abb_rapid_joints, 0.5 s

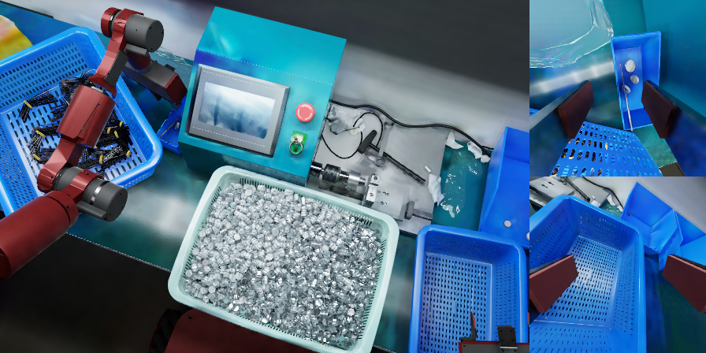R joints 93 -61 -80 -133 26 83 -15, 394 -424 168, 79 -1 -61, 28 -88 37, 92. L joints -140 -93 93 -53 -9 98 9, 668 401 95, 7 -15 -99, -27 -95 12, 52. Camera 173 -26 1096, 35 12 -93, 33 -94 0
T_ROB_R: MoveAbsJ [92.7,-61.4,-80.0,-133.0,25.8,83.2,-15.1], vmax, fine, tool0;
T_ROB_R: g_MoveTo 91.9;
T_ROB_L: MoveAbsJ [-140.1,-93.3,93.0,-53.1,-8.7,98.2,9.4], vmax, fine, tool0;
T_ROB_L: g_MoveTo 51.7;

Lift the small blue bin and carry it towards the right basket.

T_ROB_L: MoveAbsJ [-137.3,-93.0,94.3,-58.2,-7.8,94.9,16.7], vmax, fine, tool0;
T_ROB_L: g_MoveTo 52.2;
